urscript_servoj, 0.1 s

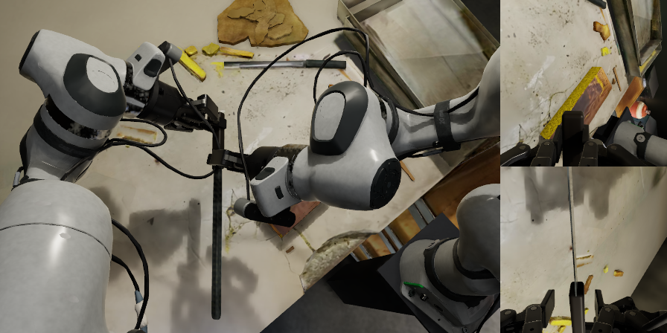R joints 82 -21 -62 -149 -124 169 1, 454 -42 238, 65 35 -67, 44 55 71, 49. L joints -10 31 -14 -90 -36 102 28, 525 -81 239, -43 -55 -71, -43 -57 70, 25. Camera 233 58 943, 24 -19 -95, -61 -79 0
servoj([1.4397, -0.3689, -1.0804, -2.5928, -2.1676, 2.9453, 0.0131]) # right
rq_move(115) # right
servoj([-0.1720, 0.5360, -0.2397, -1.5625, -0.6316, 1.7797, 0.4962]) # left
rq_move(184) # left

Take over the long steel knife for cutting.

servoj([1.4809, -0.3553, -1.1138, -2.5721, -2.1790, 2.9538, 0.0244]) # right
rq_move(233) # right
rq_move(254) # left
